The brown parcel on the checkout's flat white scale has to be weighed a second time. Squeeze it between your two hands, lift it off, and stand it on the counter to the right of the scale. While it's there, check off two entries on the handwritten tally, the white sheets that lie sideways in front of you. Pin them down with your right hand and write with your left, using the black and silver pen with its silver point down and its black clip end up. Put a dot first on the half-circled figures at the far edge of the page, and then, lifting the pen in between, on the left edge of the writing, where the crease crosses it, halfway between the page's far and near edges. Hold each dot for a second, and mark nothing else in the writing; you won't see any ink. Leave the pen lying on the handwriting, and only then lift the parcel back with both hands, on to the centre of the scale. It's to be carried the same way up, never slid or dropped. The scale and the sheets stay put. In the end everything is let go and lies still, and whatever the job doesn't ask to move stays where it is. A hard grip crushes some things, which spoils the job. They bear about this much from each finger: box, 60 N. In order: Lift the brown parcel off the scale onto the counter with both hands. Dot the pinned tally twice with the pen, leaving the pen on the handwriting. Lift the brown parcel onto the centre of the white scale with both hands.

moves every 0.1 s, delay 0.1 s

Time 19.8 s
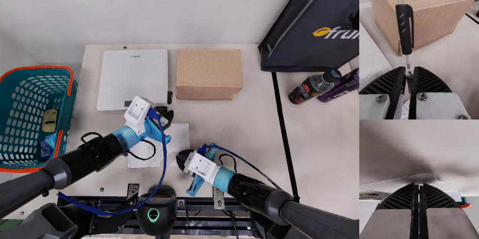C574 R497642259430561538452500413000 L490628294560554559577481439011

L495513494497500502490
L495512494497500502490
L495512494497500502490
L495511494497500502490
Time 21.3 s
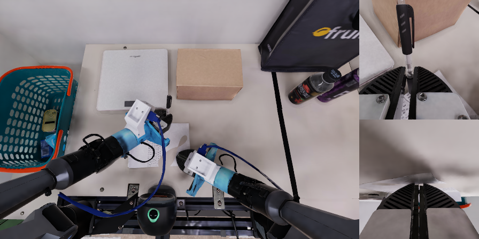C574 R497642259430561538452500413000 L489632292559557557577480439011

L499502499
L499502499
L499502499
L499502499
L499502499
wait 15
L501493501502500499490
L502486503504500497490
L502476503506500496490
L502466504508500494490
L493463496509501493490
L486460488511501492490
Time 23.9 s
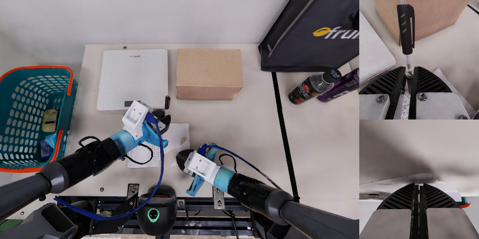C574 R497642259430561538452500413000 L487630291559556558577481440011

L477470478509501493490
L475478474508501494490
L479487478506501495490
L485493482504501496490
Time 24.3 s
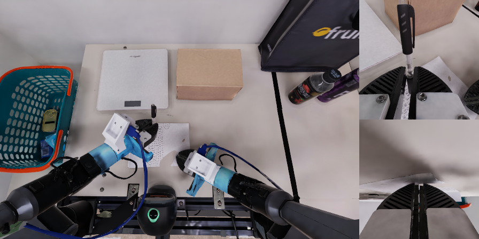C574 R497642259430561538452500413000 L477628282559554560578482439011

L495494491503501496490
L502494498502501496490
L506488504504501496490
L508484506505502495490
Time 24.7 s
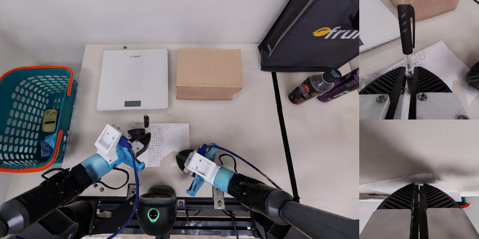C574 R497642259430561538452500413000 L472632276558557558578482440011

L509484506505502495490
L509484506505502495490
L509484506505501495490
L509484506505501495490
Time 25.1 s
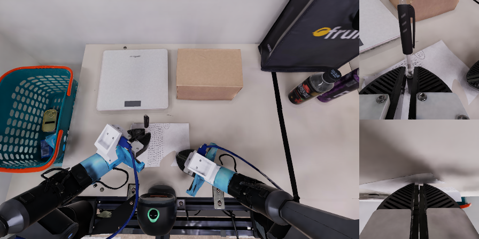C574 R497642259430561538452500413000 L472631276558557558577482439011

L507486506504501496490
L505489505503500497490
L504492504502500498490
L503494502
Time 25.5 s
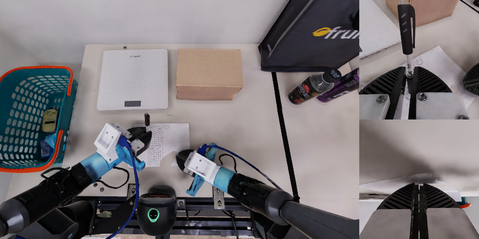C574 R497642259430561538452500413000 L473629277560554559577481439011

L501496502
L500498501
hold
hold
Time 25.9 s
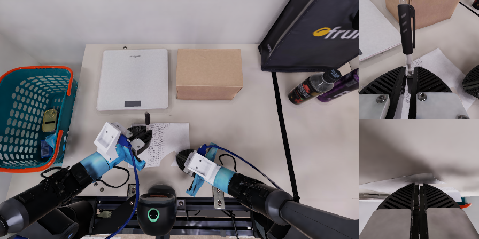C574 R497642259430561538452500413000 L474628278561553559577481439011

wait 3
L499504498499500501490
L498509497498500502490
L497510496497500502490
L496512496497500502490
L496514494496500503490
L495515493496501503490
L495516492496501504490
L495517492495500504490
L496514493496500503490
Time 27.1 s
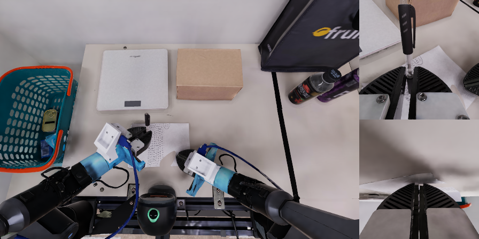C574 R497642259430561538452499413000 L473630277560554558577481439011

L496513494496500503490
L496512495496500503490
L496511495497500503490
L496511495497500503490
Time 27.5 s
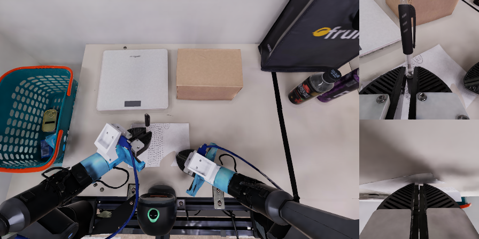C574 R497642259430561538452499413000 L473630277560554558577480439011

L496511495497500503490
L496510496497500502490
L497507497
L498504498
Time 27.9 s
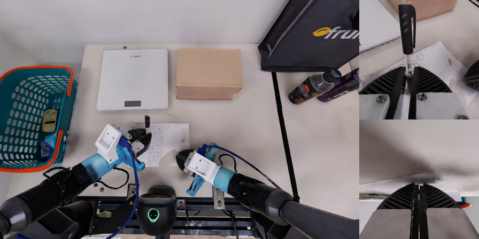C574 R497642259430561538452499413000 L472632276560556557577480439010

L499503498
L499503499
L499503499
L499502499
L499502499
L499502499
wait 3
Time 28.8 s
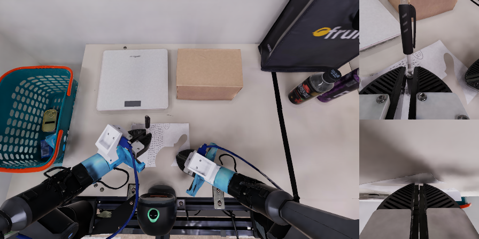C574 R497642259430561538452499413000 L472632276560557557577480439010

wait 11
L501493501502500499490
L502485503505500498490
L504475505507499496490
L506465507509499495490
L510465505504498497490
L513468503499496500490
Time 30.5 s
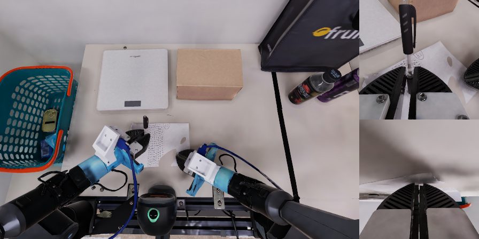C574 R497642259430561538452499413000 L472630275559556558577482439010

R497495502502500502500 L514476501490493503490
R493488505503500504500 L513482498483490504490
R487480509505500507500 L513489496477488506490
R482470513508500511500 L514492494474486507490
